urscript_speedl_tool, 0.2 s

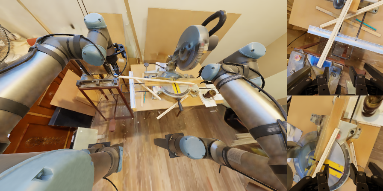R 483 481 415, 2 96 27, 42 23 -88, 48. L -168 459 446, 7 99 13, 42 9 -90, 48. Camera 753, 5 88 47, 100 -6 0

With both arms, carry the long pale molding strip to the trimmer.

speedl(in_tool([0.040, -0.097, 0.178, -0.24, -0.08, 0.92]), a=5) # right
rq_move(116) # right
speedl(in_tool([0.189, -0.063, 0.151, -0.22, -0.20, 0.88]), a=5) # left
rq_move(114) # left
